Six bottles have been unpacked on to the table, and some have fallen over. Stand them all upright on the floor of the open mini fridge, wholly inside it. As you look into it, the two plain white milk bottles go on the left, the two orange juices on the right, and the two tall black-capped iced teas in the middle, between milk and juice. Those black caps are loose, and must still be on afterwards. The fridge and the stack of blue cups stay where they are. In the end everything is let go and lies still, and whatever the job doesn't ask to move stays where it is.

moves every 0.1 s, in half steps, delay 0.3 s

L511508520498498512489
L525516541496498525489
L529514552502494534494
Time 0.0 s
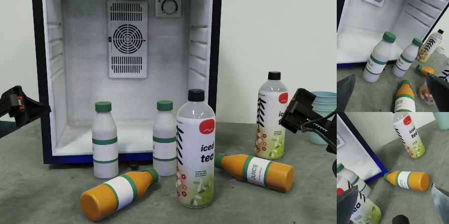C515 R552545385489520597585552499089 L437540402555515582578456456088

L529506554505492534500
L529506554507490533500
L531506554507490531500
L530506550507490529500
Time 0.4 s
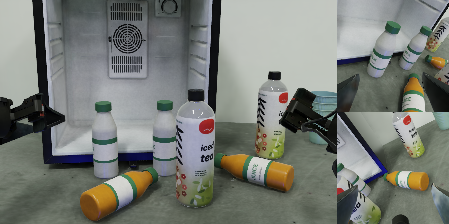C515 R552545385489520597585552499089 L443546409551530581585469458078

L527504542506492523500
L520502535505494519500
L511498520506496511500
L511498516506496509500
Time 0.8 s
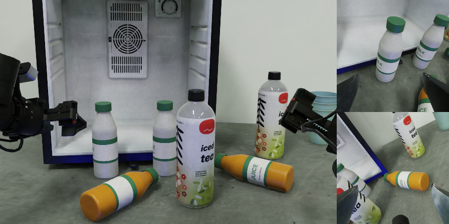C515 R552545385489520597585552499089 L449549418540538583592486463078

L513500516504496510500
L513500518504498510500
L513498516503498508500
L512498514503498508500
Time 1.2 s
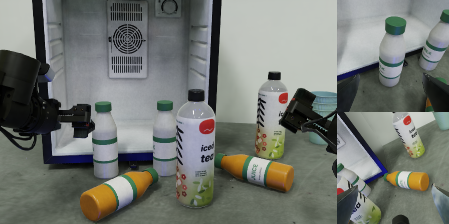C515 R552545385489520597585552499089 L452550421535540585593493465078

L510498513503498508500
L510500513503498508500
L508498511505498505500
L505496507
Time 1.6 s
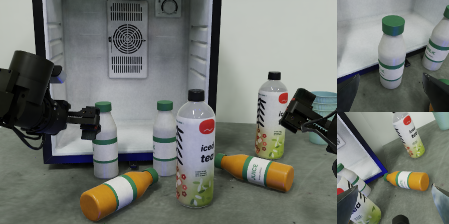C515 R552545385489520597585552499089 L453551423532542585594498466078

L503494504
L502496502
L504496501
L502496502
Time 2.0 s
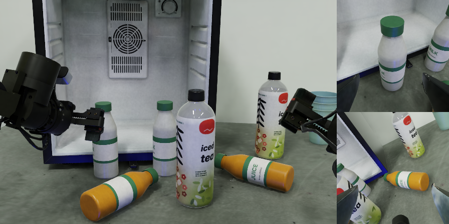C515 R552545385489520597585552499089 L454551424530542586594500467078

L502496502
hold
hold
hold
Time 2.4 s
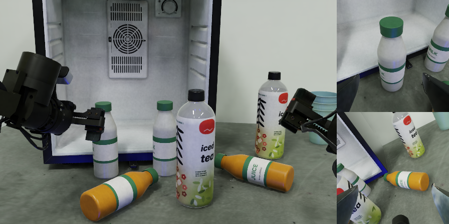C515 R552545385489520597585552499089 L454551424530541586594501467078

hold
L509508521
L517518540
L520522549
L521518551
L513508532
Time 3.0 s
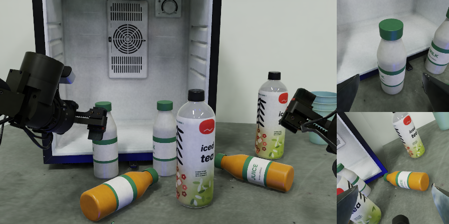C515 R552545385489520597585552499089 L456553428529542586595502467078

L512508526
L513512530
L513516530
L507508517
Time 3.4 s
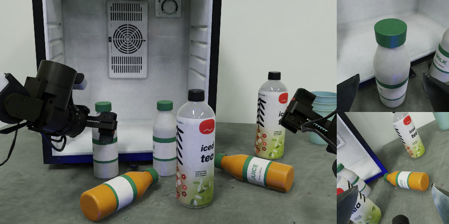C515 R552545385489520597585552499089 L459556435529541586595501467078

L507508515
L507508515
L507510515
L504508513
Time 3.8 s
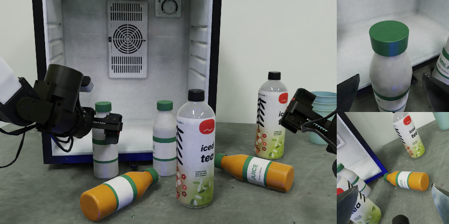C515 R552545385489520597585552499089 L460558440529541586595501467078

L504510513
L506508513
L506508511
L503506508
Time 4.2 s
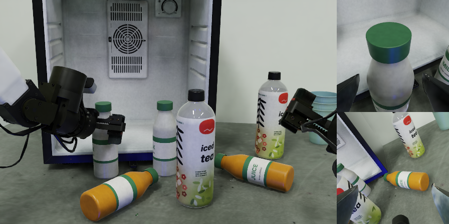C515 R552545385489520597585552499089 L461559443529541586595501467078

L500506502
L500504500
L500504500
L500504500
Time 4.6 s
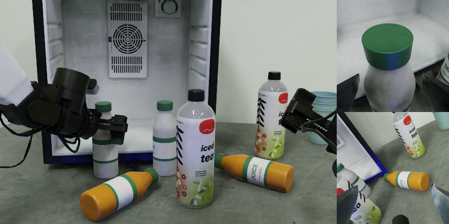C515 R552545385489520597585552499089 L462560444529541586594501467078

L500504500
hold
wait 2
L500502500498500500464
L500502500498500500464
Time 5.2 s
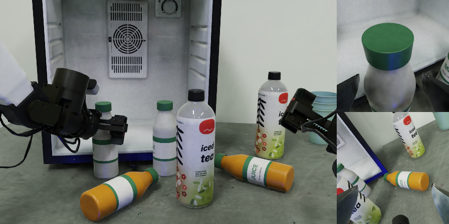C515 R552545385489520597585552499089 L462560444530541586594501467078

L498502498498500500478
L500502498498500500487
L500502498498500500487
L500504498500500500487
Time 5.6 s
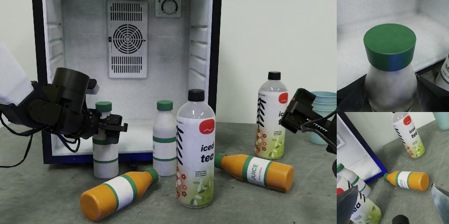C515 R552545385489520597585552499089 L462560445530541586594501467056

L498470490
L499434482500498500490
L497412496502484500490
L494394525511472494490
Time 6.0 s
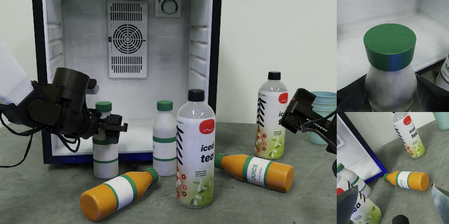C515 R552545385489520597585552499089 L462560444530543585594501467056

L490426526511476494490
L490460516509486494490
L499476508507494495490
L504470510509496494490
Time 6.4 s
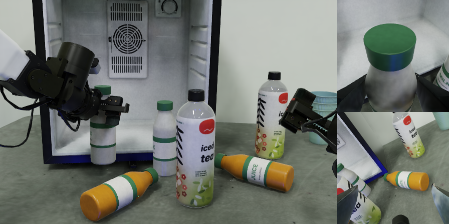C515 R552545385489520597585552499089 L460548444521544587597503476056

L504468512511496494490
L502468512511496494490
L504470510509498494490
L503480506507498495490
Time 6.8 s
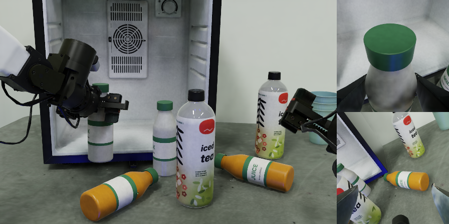C515 R552545385489520597585552499089 L460549443519546587597503477056

L501488504
L500496502
hold
hold
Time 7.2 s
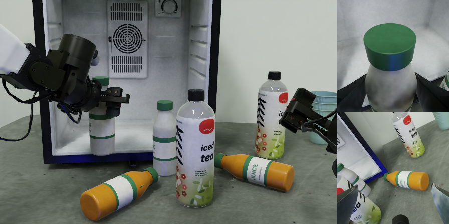C515 R552545385489520597585552499089 L460545444519541589598501478056

L493484519500484500490
L486468539500468500490
L479470556500458500490
L473486559496456503490
L471502559494458503490
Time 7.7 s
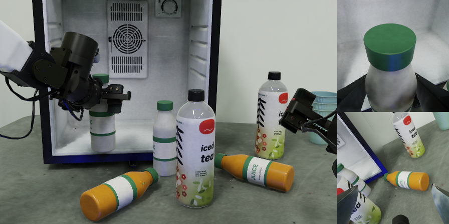C515 R552545385489520597585552499089 L460541448512540591599501487056

L467502560496458503490
L468504562496458503490
L467504560497456505490
L465508558497458505490
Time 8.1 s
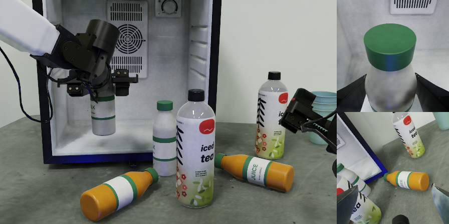C515 R552545385489520597585552499089 L456538460488540591599500513056

L461512557495460505490
L458516555495460505490
L458518553495462505490
L468518527495476507490
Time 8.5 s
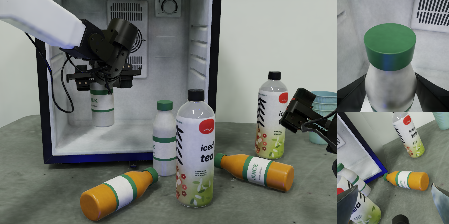C515 R552545385489520597585552499089 L453537473467540585593499536056

L469522521495480507490
L472520525495482507490
L468524527495480507490
L472520513495486509490
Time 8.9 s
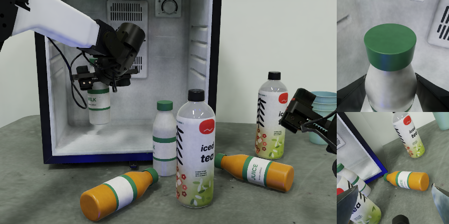C515 R552545385489520597585552499089 L449539481454541579586499550056

L476522504495490509490
L482522501497494507490
L480524503497494507490
L482524503497494507490
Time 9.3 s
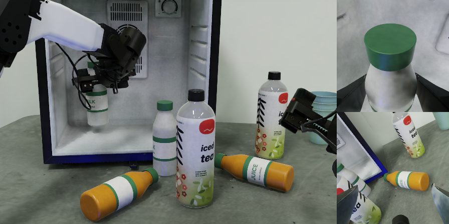C515 R552545385489520597585552499089 L446541485449541576583499556056

L484526503495494507490
L484526501495496509490
L482524501495496507490
L484516501497496507490
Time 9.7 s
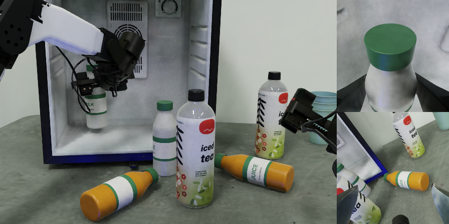C515 R552545385489520597585552499089 L445544487449541575582499557056

L488514498495496507490
L489514496495496507490
L489512496495496507490
L489510496495496507490
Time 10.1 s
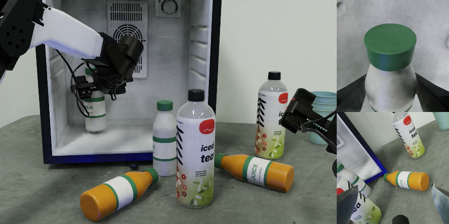C515 R552545385489520597585552499089 L444546487448541575582498558056

L489510494495498507490
L491508495497498507490
L493504497497498505490
L496498499
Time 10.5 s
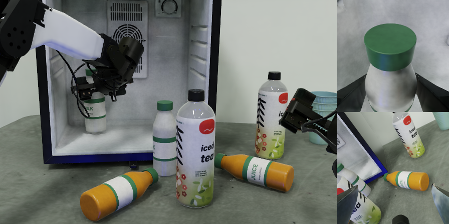C515 R552545385489520597585552499089 L444547487447541574582500558056

hold
hold
hold
hold
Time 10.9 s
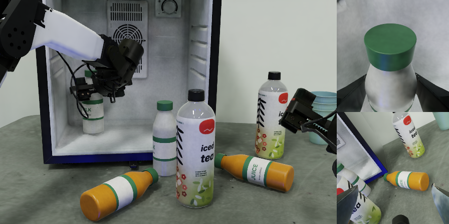C515 R552545385489520597585552499089 L443547487446541573581502558056

L500500500500500500522
L500502500500500502523
L502504500500502500516
L506514499496504499500
L506514499494504499500
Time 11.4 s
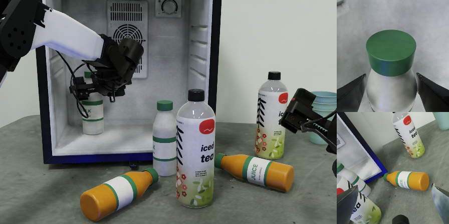C515 R552545385489520597585552499089 L442545487444538573580501560075

L506512499496504499500
L504508499
L502506500
hold
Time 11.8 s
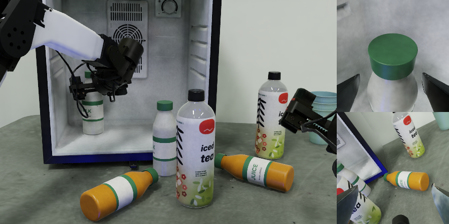C515 R552545385489520597585552499089 L443546487445540574581502559077

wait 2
L517498479
L532494458
L542488445
L537484443500500500500
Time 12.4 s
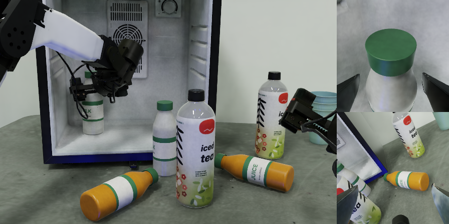C515 R552545385489520597585552499089 L443547486446541574581502558077

L531484444496504499500
L532484446496508499500
L534486448491518497500
L534490450485528496500
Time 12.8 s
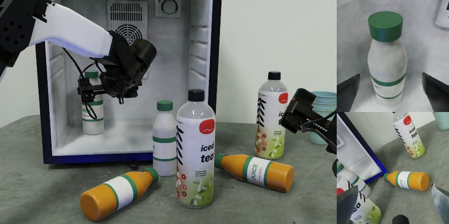C515 R552545385489520597585552499089 L452545476448542575583503556077

L532492458483536495500
L531492465485538494500
L527494469487540494500
L528494471487542494500
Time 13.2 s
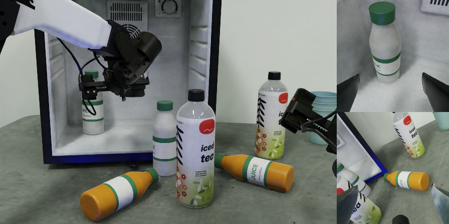C515 R552545385489520597585552499089 L458543467462549578591504542077

L526496471489542496500
L524498472493542495500
L523500470495544497500
L525500470497544496500
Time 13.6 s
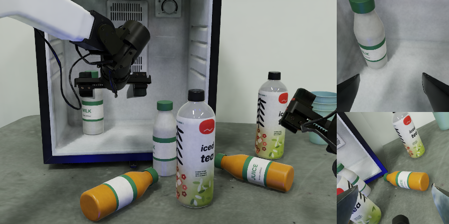C515 R552545385489520597585552499089 L462543461484558580598504517077

L527500469501544496500
L529504469503544495500
L531504467505544495500
L533504466505544495500
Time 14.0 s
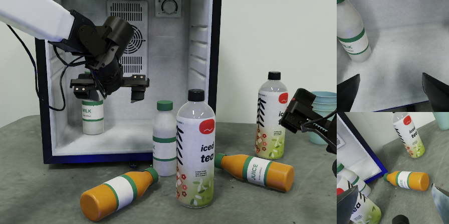C515 R552545385489520597585552499089 L466545455507561579599502490077

L533502466507544495500
L531504467507544495500
L531504465509544494500
L530504463509544494500
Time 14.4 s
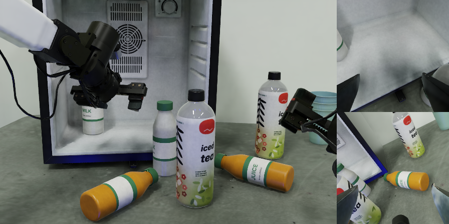C515 R552545385489520597585552499089 L472548448530559575593500463077

L531502467511540494500
L528500471509534494500
L520498476509528494500
L512494488507518495500
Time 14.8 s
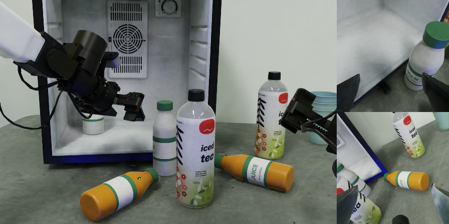C515 R552545385489520597585552499089 L477551441550556566580499440077

L511496490505514495500
L510496488505514495500
L510498486506514497500
L510496488506514497500
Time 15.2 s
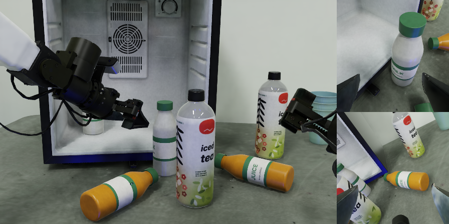C515 R552545385489520597585552499089 L480552438560553560571500430077

L512496488505514495500
L510496488505516495500
L507496493504510497500
L506494497
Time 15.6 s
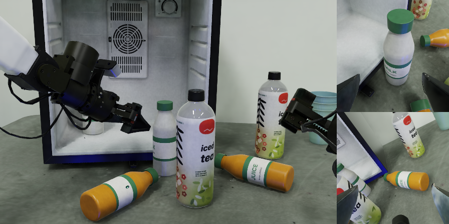C515 R552545385489520597585552499089 L481553435565551556565500424077

L504496497
L502496500
L502496500
L502494500
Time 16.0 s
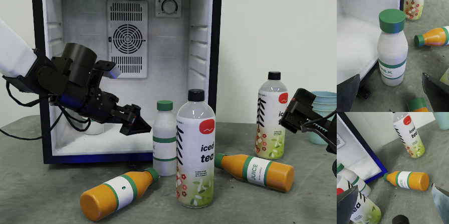C515 R552545385489520597585552499089 L482553435568550554562501422077

L502496500
L502496500
L502496500
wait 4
L518510511
L534520523
L540528532
L538530536
L522518523
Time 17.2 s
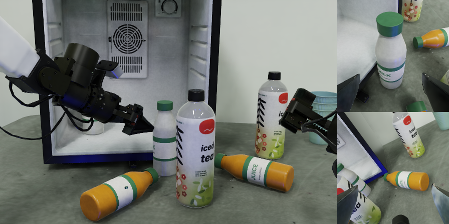C515 R552545385489520597585552499089 L486554436569550553560501420077

L519516519
L522518523
L524522522
L512516514
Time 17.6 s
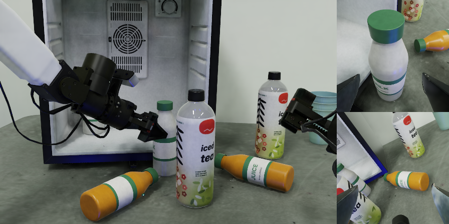C515 R552545385489520597585552499089 L492558441569549553560501420077

L510510513
L510512513
L510514513
L508514511
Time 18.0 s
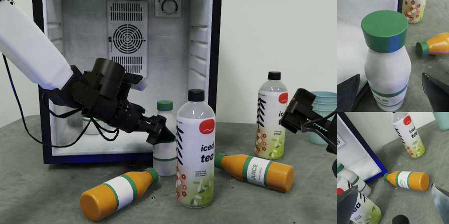C515 R552545385489520597585552499089 L495561443569549553561501420077

L508512513
L510512511
L510512511
L503510508
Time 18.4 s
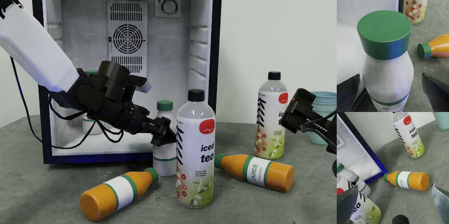C515 R552545385489520597585552499089 L497562445569549553561501420077

L499508506
L499506504
L497506505
L496506503
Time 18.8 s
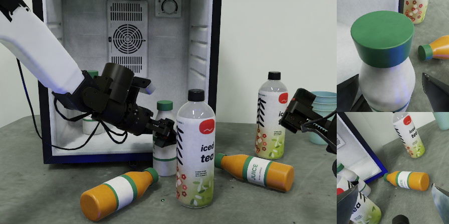C515 R552545385489520597585552499089 L499563446569549553560501420077

L496508503
L496506503
L498504500
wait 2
L500502500500500500464
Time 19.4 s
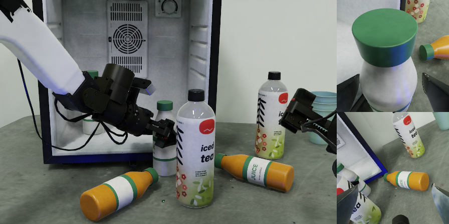C515 R552545385489520597585552499089 L499564447568549554561501421077

L500502500500500500464
L500502500500500500478
L500502500500500500487
L500502500500500500487
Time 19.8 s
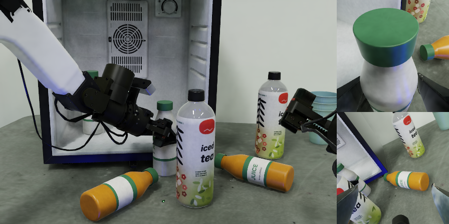C515 R552545385489520597585552499089 L499564447568549554562501421056

L500502500500500500487
L495464497
L493428495500496500490
L481410505500480500490
L477398520507468493490
L485426519509476492490
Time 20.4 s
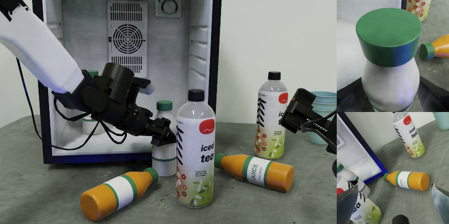C515 R552545385489520597585552499089 L497563445566554553563500422056

L496456513507488493490
L507470507507498493490
L511466506509500492490
L510464509509500492490
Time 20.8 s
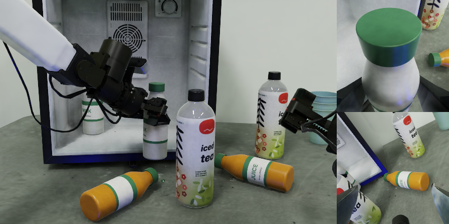C515 R552545385489520597585552499089 L492554447557554562573501432056

L510464509509500492490
L508468509509500492490
L507476507507500495490
L505486503
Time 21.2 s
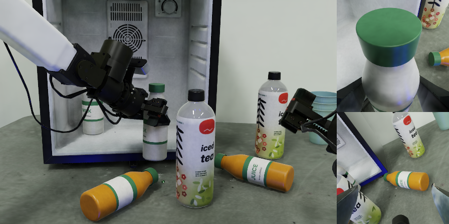C515 R552545385489520597585552499089 L493553447558553562573501432056

L502494500
hold
hold
hold
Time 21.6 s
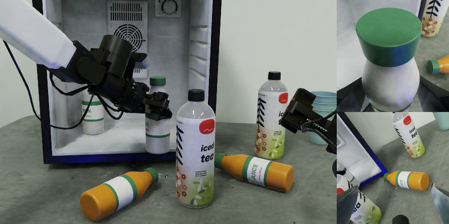C515 R552545385489520597585552499089 L494550448559550563573501432056

hold
L486492502500484500490
L472482504500468500490
L463482508500458500490
L457490511498456500490
L454496514496456501490
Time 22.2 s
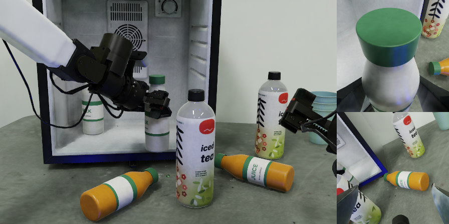C515 R552545385489520597585552499089 L492547448554549569578501438056

L452496518498456500490
L453492520500454500490
L453494520500454502490
L450498518498454502490
